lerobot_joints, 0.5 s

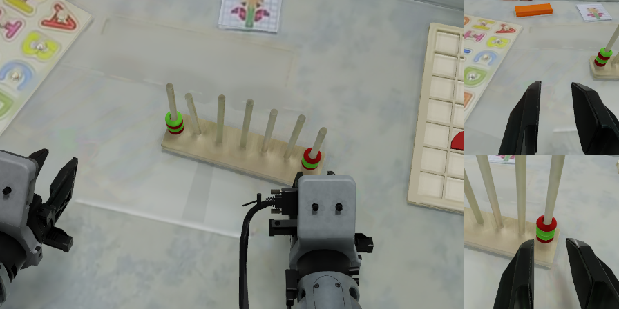R joints -22 3 13 -10 0 40 -3, 352 -53 43, 88 20 -43, 23 -97 2, 25. L joints -2 17 14 -43 -19 55 -4, 294 195 86, 91 -7 -41, -7 -100 0, 25. Camera 117 -24 711, 34 9 -94, 24 -97 0
{"right_j1.pos": -22.3, "right_j2.pos": 2.8, "right_j3.pos": 13.3, "right_j4.pos": -9.6, "right_j5.pos": -0.1, "right_j6.pos": 39.5, "right_j7.pos": -3.4, "right_grip.pos": 30, "left_j1.pos": -2.2, "left_j2.pos": 16.8, "left_j3.pos": 14.4, "left_j4.pos": -43.0, "left_j5.pos": -18.7, "left_j6.pos": 55.0, "left_j7.pos": -4.5, "left_grip.pos": 31}

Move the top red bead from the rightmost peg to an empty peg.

{"right_j1.pos": -23.3, "right_j2.pos": 3.7, "right_j3.pos": 12.9, "right_j4.pos": -8.0, "right_j5.pos": 0.1, "right_j6.pos": 38.7, "right_j7.pos": -3.7, "right_grip.pos": 29, "left_j1.pos": -2.2, "left_j2.pos": 16.8, "left_j3.pos": 14.3, "left_j4.pos": -43.0, "left_j5.pos": -18.7, "left_j6.pos": 54.9, "left_j7.pos": -4.4, "left_grip.pos": 30}
